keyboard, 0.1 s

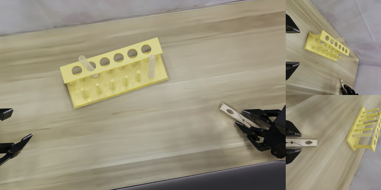R 234 921 140, -63 64 43, 56 0 83, 23. L -245 789 108, 64 57 51, 62 0 -78, 57. Camera 941, 0 98 21, 100 0 0

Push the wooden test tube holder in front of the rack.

R> x19
